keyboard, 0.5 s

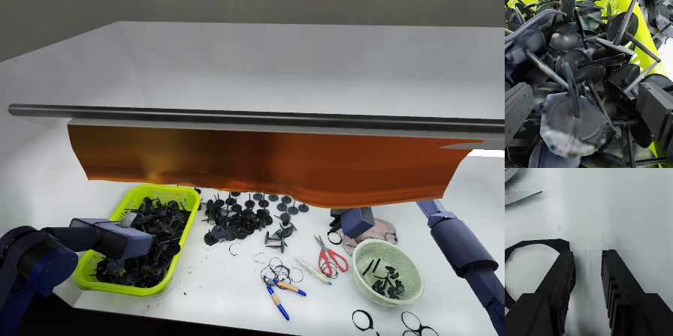R 272 681 486, -40 91 7, 17 0 98, 15. L -295 547 367, 21 79 58, 94 0 -34, 60. Base. Camera 698, 0 65 76, 100 0 0

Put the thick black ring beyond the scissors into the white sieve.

R> a4 r18 s8 i2 e10 j3 z43 B 0 0 0.1
